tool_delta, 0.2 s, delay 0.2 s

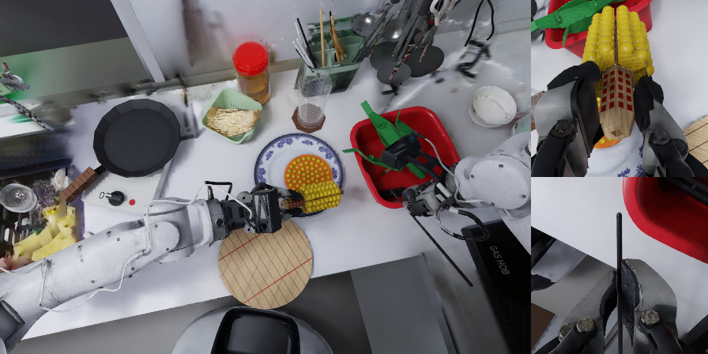R 286 691 179, -25 97 5, 79 18 59, 3. L 58 681 182, 94 24 26, 15 40 -90, 22. Camera 841, 0 95 33, 100 0 0

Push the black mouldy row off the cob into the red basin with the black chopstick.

R512469508500498477497 L491514452492505557478
